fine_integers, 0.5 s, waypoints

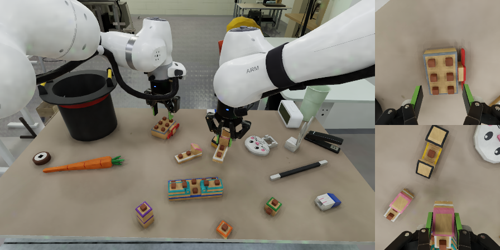R 437 -123 100, -1 0 -100, -39 -92 1, 32. L 604 93 80, -1 0 -100, -44 -90 0, 63. Camera -64 7 562, 78 -1 -62, -1 -100 1
43651,-12320,10040,30752,-6226,-146,3166,60412,9315,7973,30592,-7120,-86,6322

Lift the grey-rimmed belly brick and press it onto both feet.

41634,-7546,8092,28696,-12782,-119,4,60404,9316,7982,30588,-7123,-69,6313
